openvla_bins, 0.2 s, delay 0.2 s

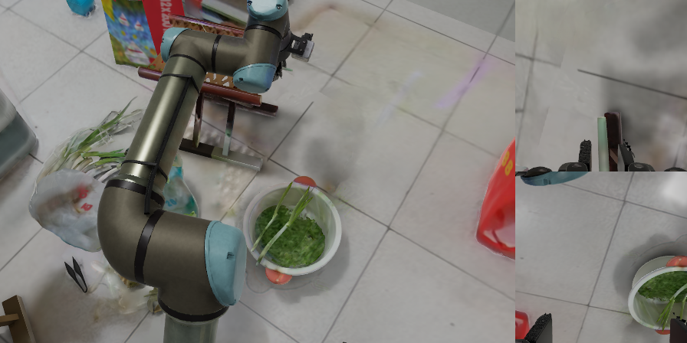R 175 286 655, 18 3 98, -94 -29 18, 88. L 56 -264 1097, 13 17 98, -34 93 -12, 22. Camera 1139, 0 -49 -87

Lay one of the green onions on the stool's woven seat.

128 128 128 128 128 128 255 128 128 128 128 128 128 19
